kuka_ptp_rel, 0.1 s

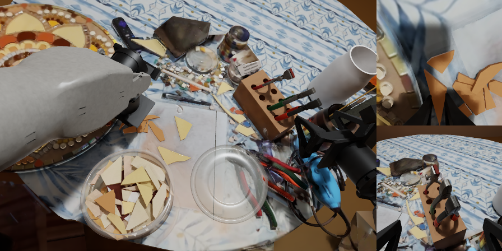R joints 32 -3 -2 126 -5 -27 0, 437 -238 182, 92 1 -38, 0 -100 -4, 89. L joints 62 36 -101 -81 86 53 -16, 572 113 12, 9 -6 -99, -68 -73 -2, 14. Camera 278 165 629, 36 -28 -89, -23 -95 20

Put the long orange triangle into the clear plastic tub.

R: GRIP(89.2)
L: PTP_REL {A1 0.62, A2 0.22, A3 -0.06, A4 -0.53, A5 0.74, A6 0.45, A7 -0.56}
L: GRIP(3.1)
